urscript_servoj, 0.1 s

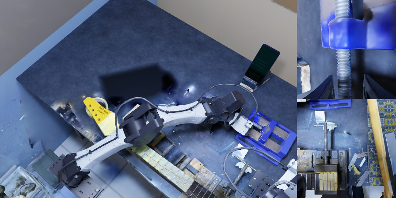R joints -12 78 98 -84 -7 -11, 279 -288 306, 45 2 -90, 1 -100 -2, 98. L joints -30 151 126 -20 -3 67, 582 -81 33, 63 -32 -70, -75 -1 -67, 35. Camera -66 -146 1150, 38 30 -88, 63 -78 0
servoj([-0.2069, 1.3634, 1.7123, -1.4682, -0.1143, -0.1840]) # right
rq_move(0) # right
servoj([-0.5271, 2.6318, 2.1966, -0.3457, -0.0438, 1.1756]) # left
rq_move(165) # left

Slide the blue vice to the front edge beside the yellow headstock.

servoj([-0.5241, 2.6362, 2.2092, -0.3514, -0.0440, 1.1777]) # left
rq_move(255) # left
